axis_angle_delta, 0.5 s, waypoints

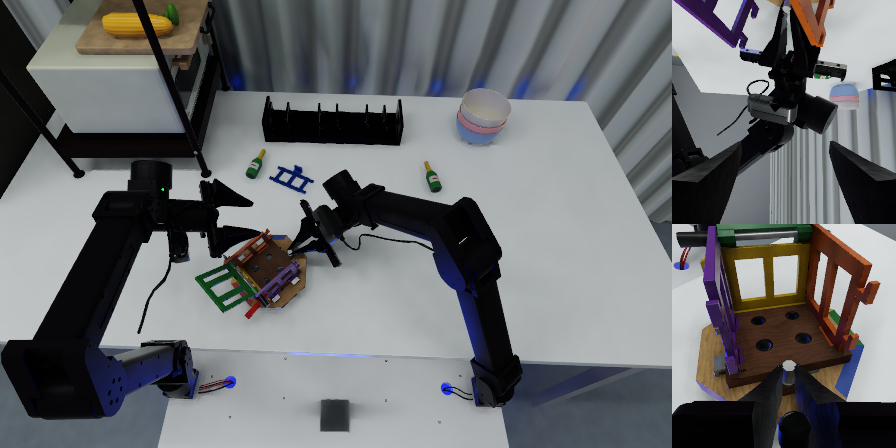R 277 104 77, -33 81 -49, 84 49 25, 9. L 251 171 241, 29 -85 -44, 95 33 -1, 69. Camera -171 4 853, 56 1 -83, 2 -100 1

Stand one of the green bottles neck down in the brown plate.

right position: 0.0 0.0 -0.2; rotation: -0.99 0.02 0.13 0.5; gripper: 2.4
left position: 0.0 0.0 0.0; rotation: 0.51 0.16 -0.84 0.1; gripper: 7.0
